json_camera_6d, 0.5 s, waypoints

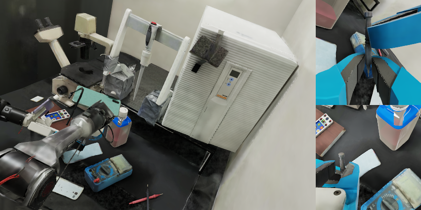R -280 118 889, -38 27 88, 89 37 27, 26. L -302 165 888, 86 45 25, 32 -9 -94, 11. Camera 806, 28 -78 -56
{"right": {"position": [-0.280, 0.118, 0.889], "rotation": [0.252, -0.890, 0.379, 0.889, 0.368, 0.272], "gripper": 0.026}, "left": {"position": [-0.302, 0.165, 0.888], "rotation": [0.400, -0.890, 0.219, 0.318, -0.089, -0.944], "gripper": 0.011}}

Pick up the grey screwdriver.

{"right": {"position": [-0.280, 0.118, 0.890], "rotation": [0.232, -0.871, 0.433, 0.888, 0.372, 0.272], "gripper": 0.026}, "left": {"position": [-0.305, 0.156, 0.910], "rotation": [0.518, -0.785, -0.340, 0.088, 0.444, -0.892], "gripper": 0.000}}
